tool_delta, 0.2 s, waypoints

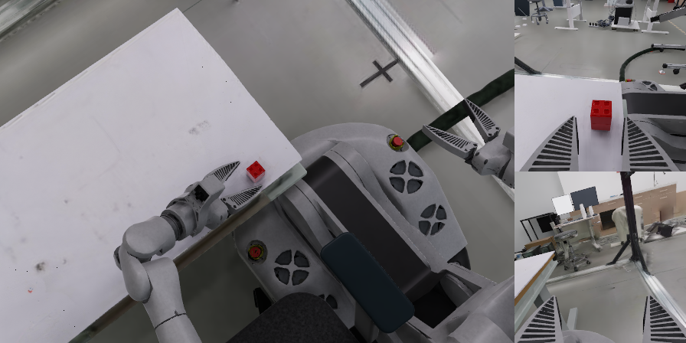R 428 1312 483, -60 33 73, 80 23 55, 119. L -21 1355 352, 59 58 56, 69 0 -73, 65. Camera 1390, 0 97 26, 100 0 0

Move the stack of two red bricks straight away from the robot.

L499502514500500500501
